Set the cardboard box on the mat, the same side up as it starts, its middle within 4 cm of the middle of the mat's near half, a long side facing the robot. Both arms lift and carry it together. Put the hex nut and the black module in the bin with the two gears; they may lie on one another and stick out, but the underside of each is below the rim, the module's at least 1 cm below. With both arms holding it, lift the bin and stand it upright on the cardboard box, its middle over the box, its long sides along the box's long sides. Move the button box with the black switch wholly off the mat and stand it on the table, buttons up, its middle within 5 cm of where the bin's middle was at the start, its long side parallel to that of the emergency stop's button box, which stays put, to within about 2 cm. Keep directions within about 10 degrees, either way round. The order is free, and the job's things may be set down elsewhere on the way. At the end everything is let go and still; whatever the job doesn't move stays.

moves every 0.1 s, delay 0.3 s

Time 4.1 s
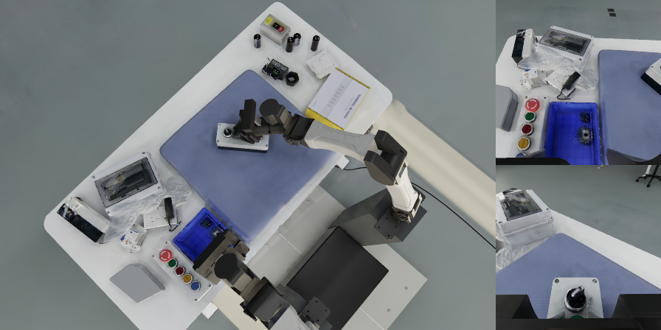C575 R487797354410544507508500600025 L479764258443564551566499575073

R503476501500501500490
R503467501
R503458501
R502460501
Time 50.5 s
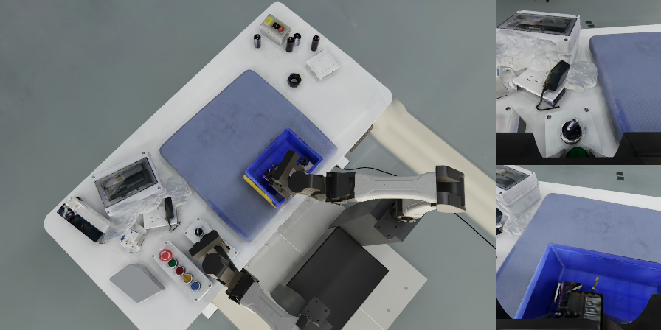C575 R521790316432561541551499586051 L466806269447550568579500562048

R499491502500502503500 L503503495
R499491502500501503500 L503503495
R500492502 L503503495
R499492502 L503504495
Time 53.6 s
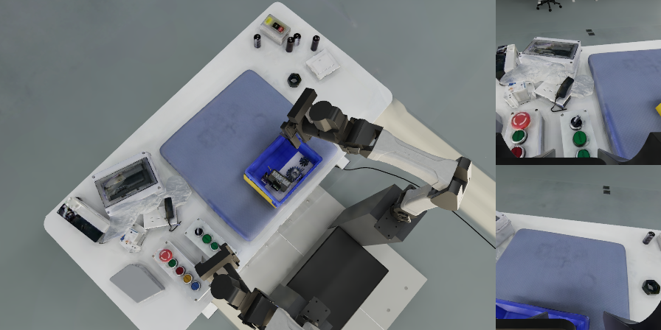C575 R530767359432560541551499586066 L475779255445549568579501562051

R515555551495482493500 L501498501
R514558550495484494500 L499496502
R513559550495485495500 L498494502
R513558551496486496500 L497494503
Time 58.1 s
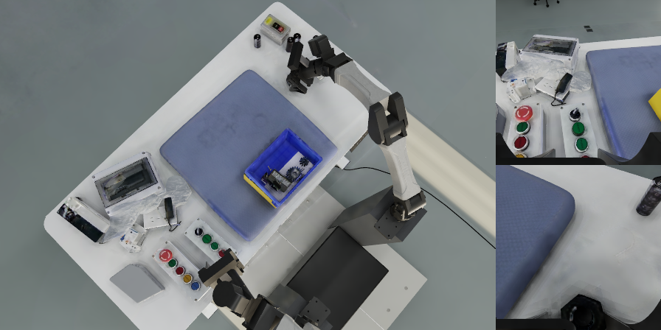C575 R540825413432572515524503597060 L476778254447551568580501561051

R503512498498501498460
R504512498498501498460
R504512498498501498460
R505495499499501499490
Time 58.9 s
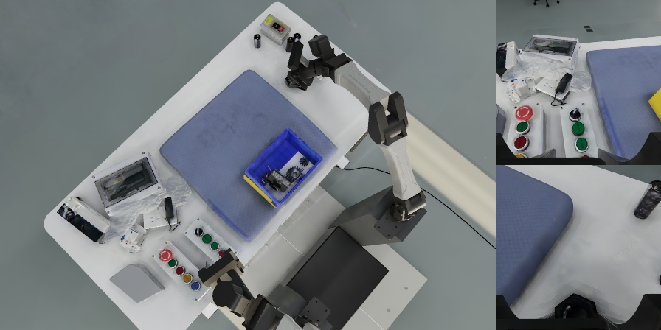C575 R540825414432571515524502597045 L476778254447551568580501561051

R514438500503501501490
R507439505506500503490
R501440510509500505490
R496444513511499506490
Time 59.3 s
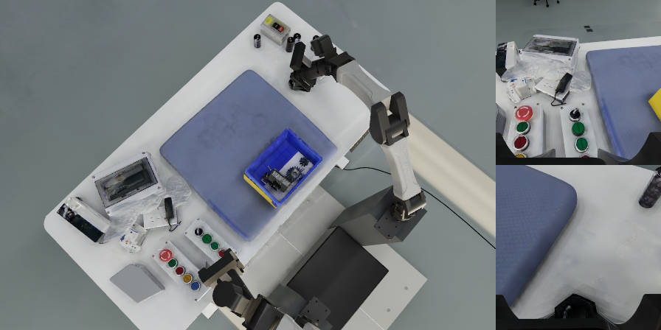C575 R544824410435575510525508597045 L476778254447551568580501561051

R495447513511499506490
R495449514511499506490
R495449514511499506490
R495451514511499506490
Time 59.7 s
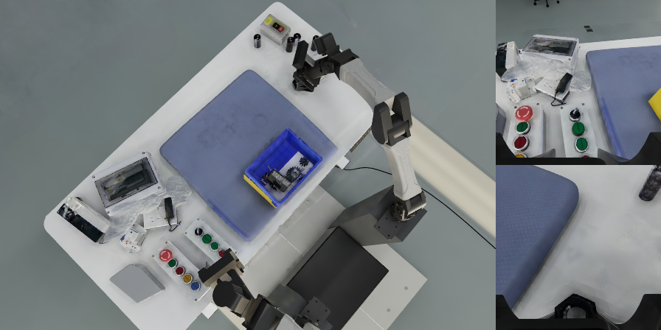C575 R546822409436576509525509596045 L476778254447551568580501561051

R496461510509500505490
R498478505505500503490
R499497501
R499511499
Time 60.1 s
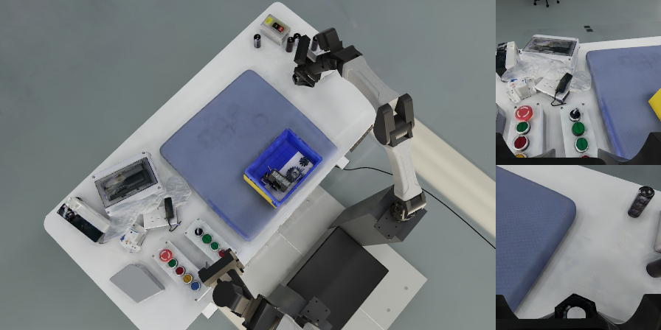C575 R545810412433572516524502597045 L476778254447551568580501561051

R499514498497500499490
R499514499
R499514499
R499513499
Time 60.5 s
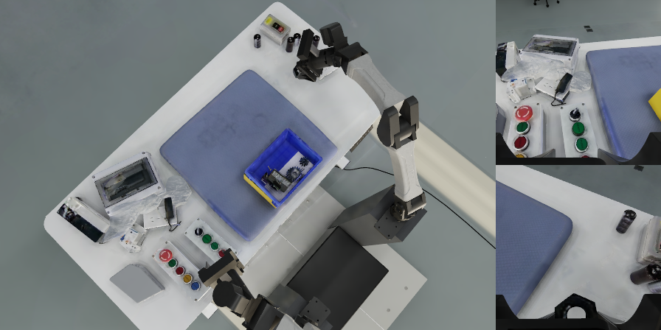C575 R545806413431570518524499597045 L476778254447551568580501561051

R499511499
R499506499
hold
R499497500
R499497500
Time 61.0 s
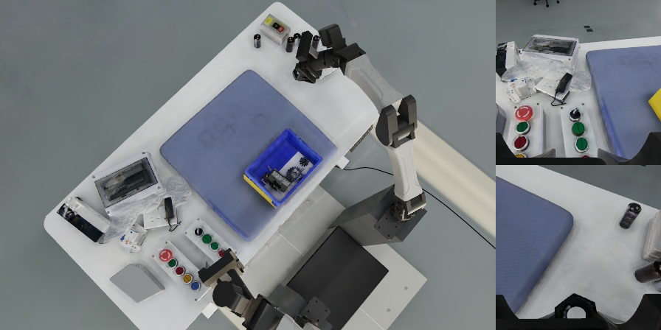C575 R545810413432572516524501597045 L476778254447551568580501561051

R497484489501497501490
R495471477500494501490
R493453460500490501490
R493435446501486500490
R490419434502483501490
R489414428502481501490
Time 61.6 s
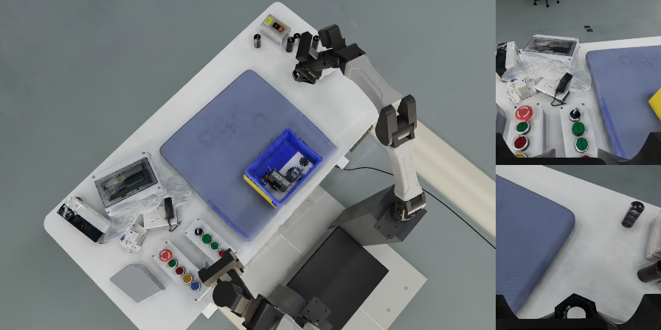C575 R545808411432572514523503597045 L476778254447551568580501561051

R491420424500480500490
R494428423499480499490
R496445414498479498490
R497460405497478497490
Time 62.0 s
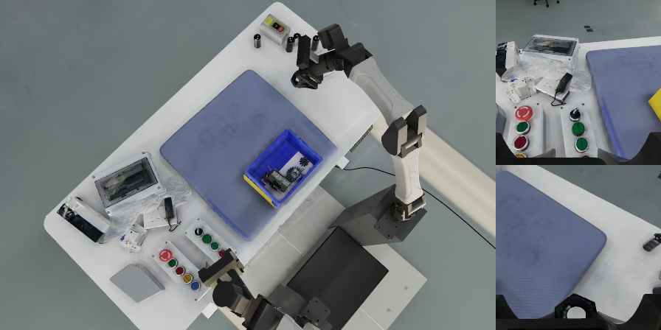C575 R539784393429570504505500600045 L476778254447551568580501561051

R496476397497476497490
R494487396498474498490
R494497402498475498490
R494500411499477499490
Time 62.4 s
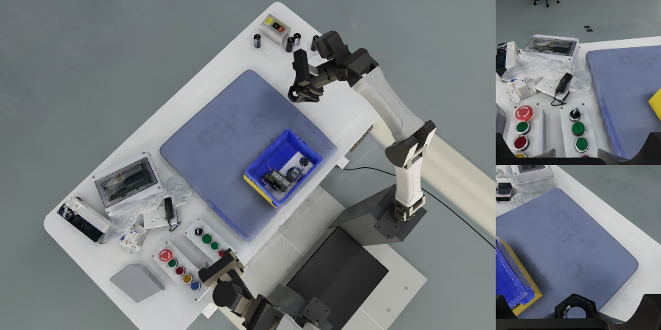C575 R533769364430570486480500598045 L476778254447551568580501561051

R496516435500483500490
R498530456501488501490
R499541479502494502490
R498545497504498503490
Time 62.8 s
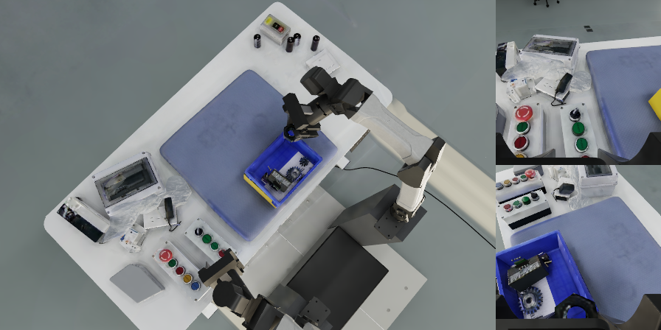C575 R530770337438571468458504591045 L476778254447551568580501561051

R496536504505499505490
R495525505506499506490
R494514505506499507490
R495511504506499507490
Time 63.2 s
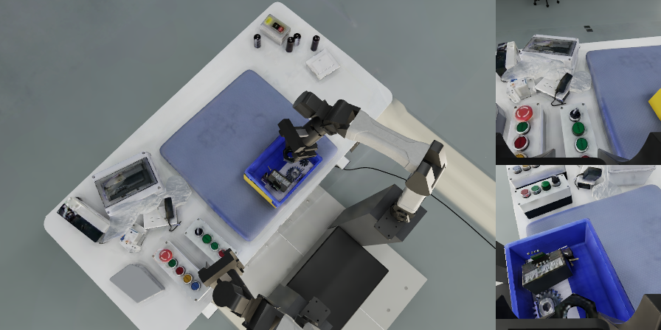C575 R532788331442573463455509589045 L476778254447551568580501561051

R498506502505499505490
R500501501504499504490
R502493500503499503514
R503489498502499502512
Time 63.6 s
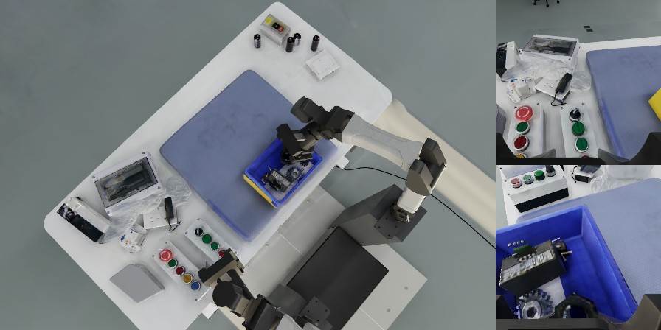C575 R529794332439571465454504589045 L476778254447551568580501561051

R504489498502499501512
R504490498
R505491498
R506493497
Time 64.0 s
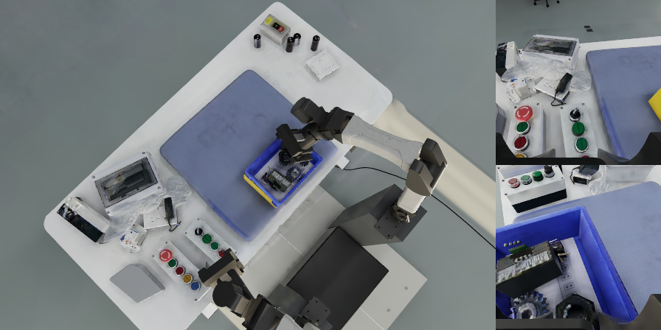C575 R529794332438571465454503589058 L476778254447551568580501561051

R506493497
R506493497
R506494497
R505497498
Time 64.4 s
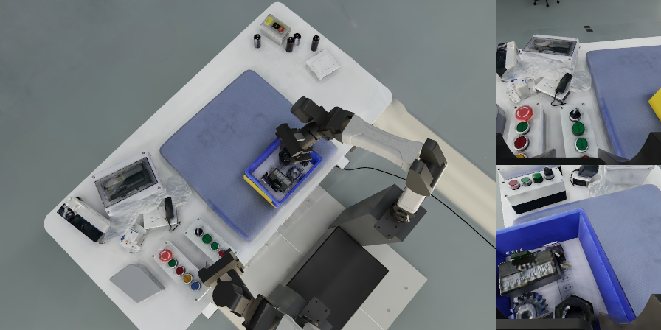C575 R529793333438570465453502588056 L476778254447551568580501561051

R504502499
R503505500
R502505500
R502505500
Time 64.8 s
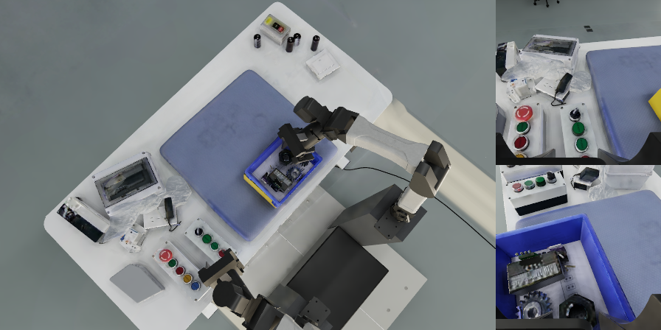C575 R529790332437570466453500588056 L476778254447551568580501561051

R501504501
R501504501
R501504500
R501504500
R501504500
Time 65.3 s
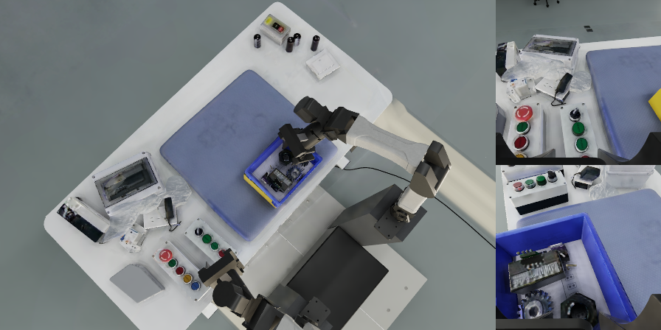C575 R530790332437570466453501588056 L476778254447551568580501561051

R500503500
R500502500
hold
hold
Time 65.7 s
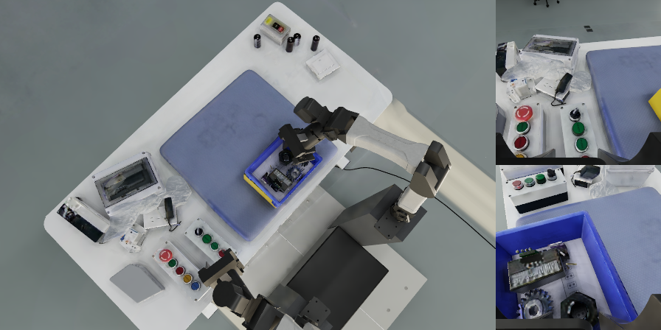C575 R530791332438571466453501588056 L477778254447551568580501561051

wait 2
R499487500
R500472500
R499452500
R498438501
R512442507500507501518
R528453511498515499518
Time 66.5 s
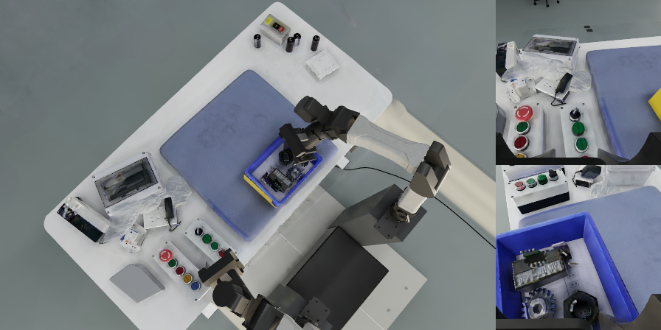C575 R530785332438571466453501588056 L477778254447551568580501561051

R551477520495526497509
R564484531497536499500
R564488533498538502500
R554488534501537504500
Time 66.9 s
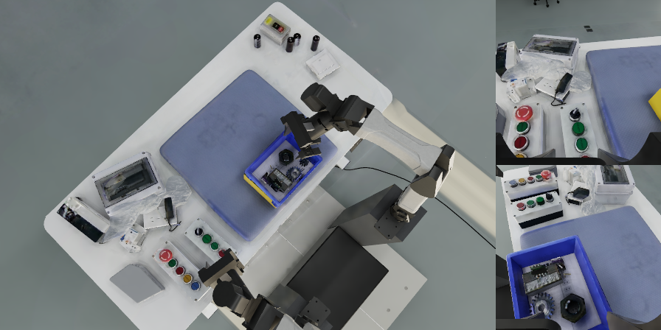C575 R534770336433570473462499592075 L477778254447551568580501561051

R537488532502531506500
R530490529503526505500
R516491521502517504500
R507491513502510504500
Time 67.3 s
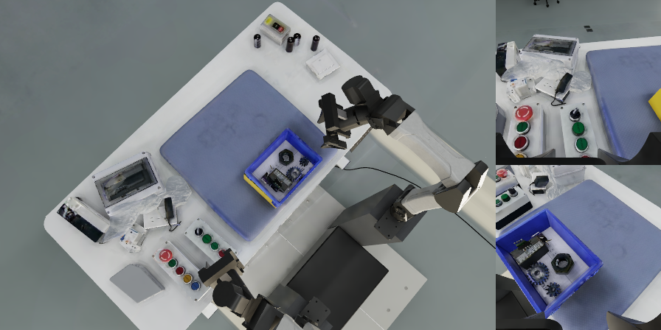C575 R556769345429570498499502600075 L477778254447551568580501561051

R500491506502505504500
R499491503502503503500
R500491503503502503500
R500490503503502503500
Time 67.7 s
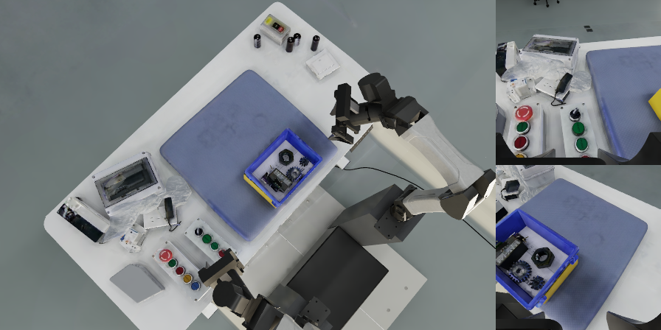C575 R560769350428569507512502599075 L477778254447551568580501561050

R500491502503501503500
R500494502
R500498501
hold
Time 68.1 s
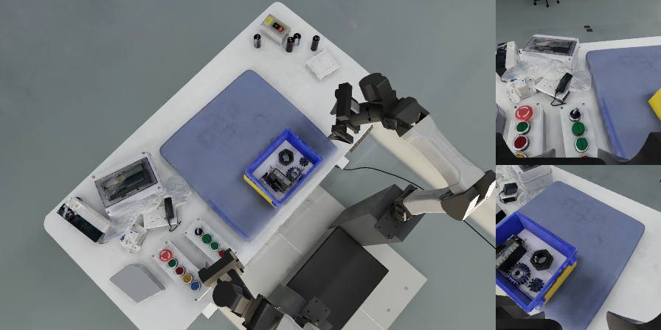C575 R560767350427568510513500599075 L477778254447551568580501561050

hold
hold
hold
hold
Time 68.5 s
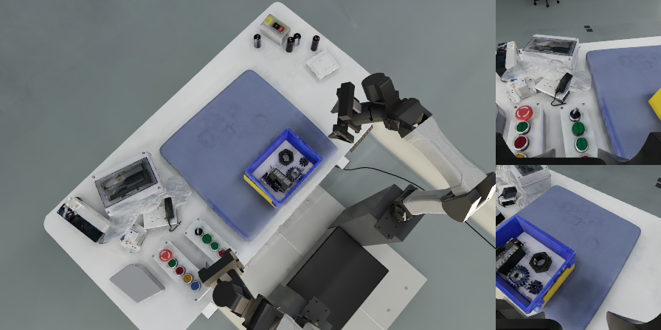C575 R560767351426567511514499599075 L477778254447551568580501561050

hold
hold
hold
hold
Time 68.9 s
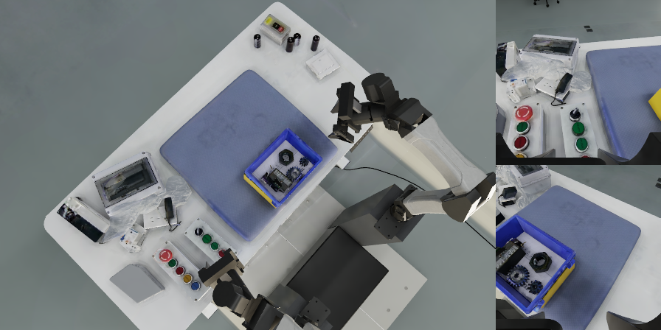C575 R560767351426567511514499599075 L477778254447551568580501561050

hold
hold
hold
hold
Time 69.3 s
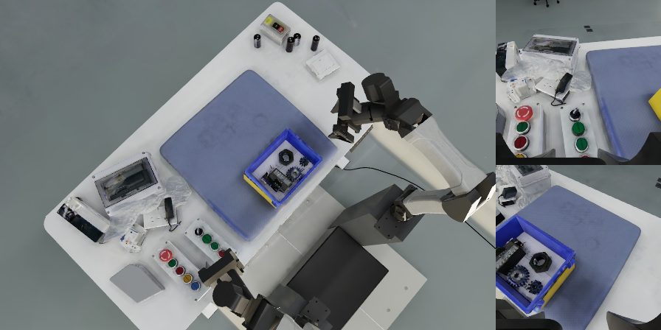C575 R560767351426567511514499599075 L477778254447551568580501561050

done
